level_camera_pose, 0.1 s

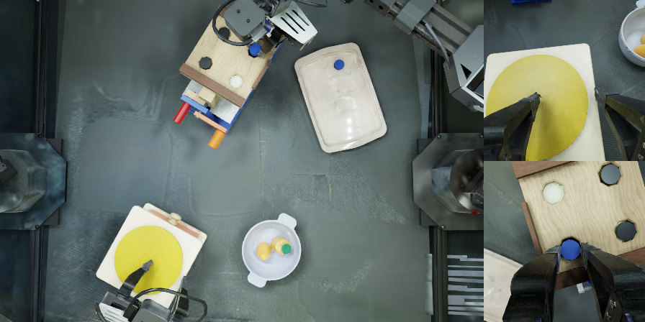R 26 701 250, -32 87 -37, -69 5 72, 21. L -138 726 -164, 28 66 69, 88 12 -47, 59. Camera 856, 0 100 6, 100 0 0
R507675312468587463431505572021 L466681209528566569588512453059

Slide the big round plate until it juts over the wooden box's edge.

R506673312466587464431503572000 L466680209528566570588511454060
